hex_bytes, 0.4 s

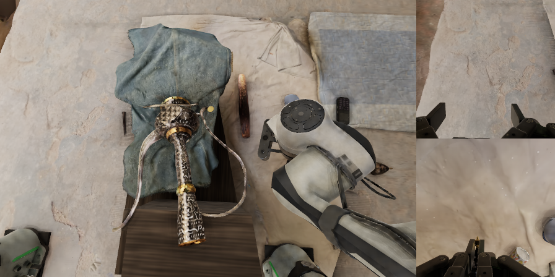R 282 619 62, 36 93 -10, 25 1 97, 9. L -721 303 82, 3 89 46, 100 -1 -4, 88. Camera 685, -2 98 20, 100 2 0

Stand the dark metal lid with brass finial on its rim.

7FC7FE8027F87FD801FFF800800800800800800000
